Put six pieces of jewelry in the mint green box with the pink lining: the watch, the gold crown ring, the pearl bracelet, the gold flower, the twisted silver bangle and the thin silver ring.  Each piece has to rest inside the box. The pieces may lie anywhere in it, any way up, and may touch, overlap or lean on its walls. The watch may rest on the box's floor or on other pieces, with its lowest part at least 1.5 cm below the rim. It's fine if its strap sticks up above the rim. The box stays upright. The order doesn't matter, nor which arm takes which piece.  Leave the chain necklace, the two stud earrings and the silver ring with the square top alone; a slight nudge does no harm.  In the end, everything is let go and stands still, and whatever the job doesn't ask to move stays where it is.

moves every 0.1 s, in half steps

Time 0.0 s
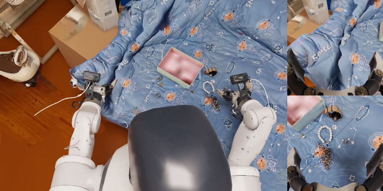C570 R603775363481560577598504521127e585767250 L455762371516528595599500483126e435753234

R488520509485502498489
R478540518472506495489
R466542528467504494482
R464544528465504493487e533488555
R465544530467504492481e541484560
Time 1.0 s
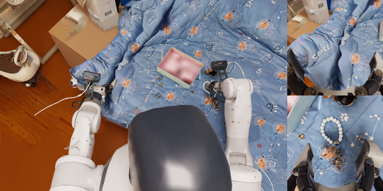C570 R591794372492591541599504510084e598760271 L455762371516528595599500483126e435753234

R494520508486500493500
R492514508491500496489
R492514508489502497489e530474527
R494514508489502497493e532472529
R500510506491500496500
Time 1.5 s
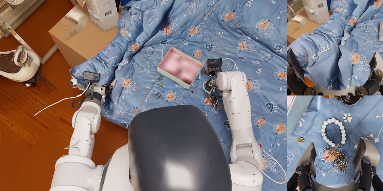C570 R589798374495595532600502509073e605754278 L455762371516528595599500483126e435753234

R495512505491500498500
R495510505493502498500
R495510505493502496500
R497508505493500498500e518478520
R501504504
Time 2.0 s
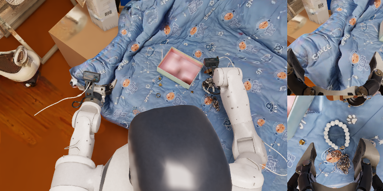C570 R588801375496597526600501508073e607751283 L455762371516528595599500483126e435753234

R507500502
hold
hold
R502514499
R499530498
R498540494
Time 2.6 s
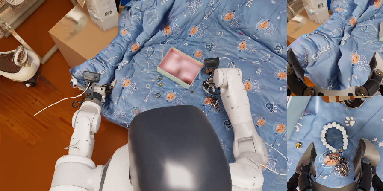C570 R588803376497596527600501508073e607750283 L455762371516528595599500483126e435753234

R498542494e514494496
R499530496e519488501
R505520497
R500512500
R500512500
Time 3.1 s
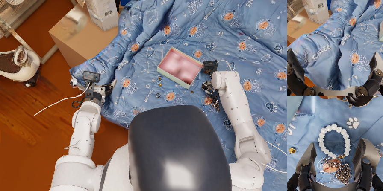C570 R588810375497596526600501508073e609749283 L455762371516528595599500483126e435753234

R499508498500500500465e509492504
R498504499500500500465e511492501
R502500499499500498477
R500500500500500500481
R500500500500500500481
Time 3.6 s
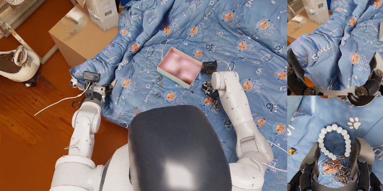C570 R588810375497597526600501508057e610748283 L455762371516528595599500483126e435753234

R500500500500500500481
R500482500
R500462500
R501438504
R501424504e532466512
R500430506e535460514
